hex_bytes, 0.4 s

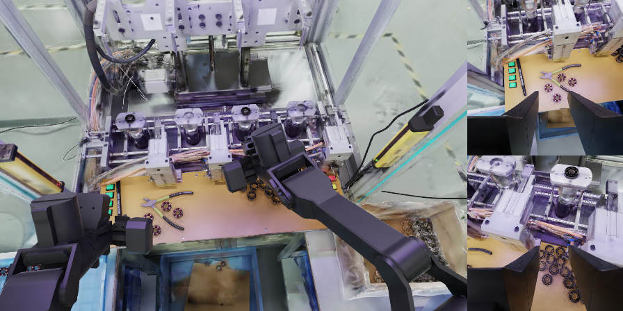R 59 642 318, -23 75 62, 94 0 35, 30. L -233 599 161, 3 79 61, 100 0 -5, 31. Camera 832, 1 89 45, 100 -1 0

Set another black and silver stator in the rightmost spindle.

7827ED7A67F1803816A11800800800800800800A28
